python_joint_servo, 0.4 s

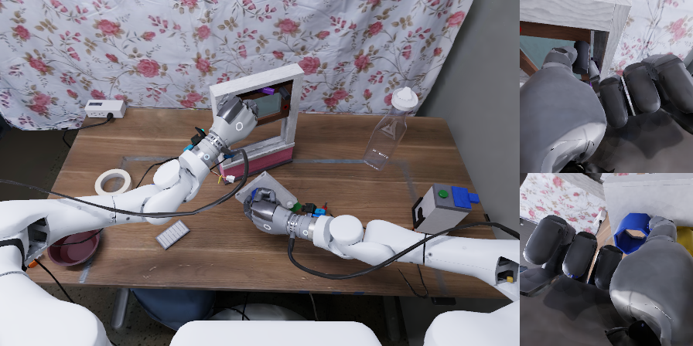R joints 11 -66 -105 -127 -121 -5 7, 492 2 169, 94 14 -32, 11 -99 -11, 45, tips -43 -141 234, -40 -199 236, -13 -144 135, 8 -147 132, 29 -154 129. L joints -22 57 109 -115 87 43 -4, 661 64 348, 96 16 -24, 29 -65 71, 16, tips -56 152 223, -58 178 224, -25 147 126, -5 153 128, 13 161 121. Camera -9 17 968, 59 -1 -81, 1 -100 2
right.servo_j([0.187, -1.151, -1.825, -2.221, -2.110, -0.079, 0.117])
right.gripper.move(0.045)
right.move_thumb(-0.043, -0.141, 0.234)
right.move_index(-0.040, -0.199, 0.236)
right.move_middle(-0.013, -0.144, 0.135)
right.move_ring(0.008, -0.147, 0.132)
right.move_little(0.029, -0.154, 0.129)
left.servo_j([-0.383, 1.000, 1.903, -2.008, 1.525, 0.755, -0.064])
left.gripper.move(0.016)
left.move_thumb(-0.056, 0.152, 0.223)
left.move_index(-0.058, 0.178, 0.224)
left.move_middle(-0.025, 0.147, 0.126)
left.move_ring(-0.005, 0.153, 0.128)
left.move_little(0.013, 0.161, 0.121)

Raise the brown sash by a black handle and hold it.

right.servo_j([0.280, -1.090, -1.823, -2.146, -2.293, 0.063, 0.019])
right.gripper.move(0.000)
right.move_thumb(-0.043, -0.140, 0.234)
right.move_index(-0.040, -0.198, 0.236)
right.move_middle(-0.013, -0.144, 0.134)
left.gripper.move(0.000)
left.move_index(-0.057, 0.178, 0.224)
